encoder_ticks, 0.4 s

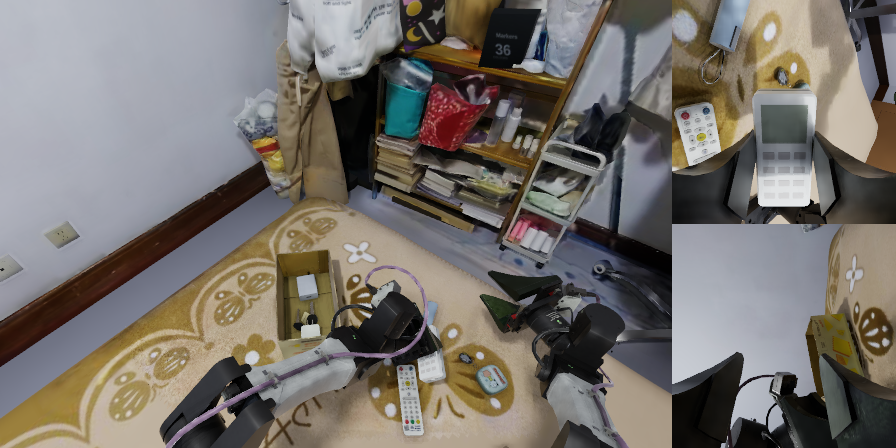R joints -35 67 27 32 -56 84, 323 -260 245, 93 36 -8, -8 -3 -100, 70. L joints -50 89 53 -1 4 -62, 245 -126 144, 47 -65 -60, -3 -69 72, 49. Camera -91 64 866, 70 0 -72, -1 -100 -1
1652,2813,2361,2407,1414,2998,70,1481,3056,2647,2037,2091,1341,49

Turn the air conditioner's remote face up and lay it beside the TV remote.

1652,2814,2361,2416,1414,2998,70,1346,3200,2798,1828,1853,1341,7
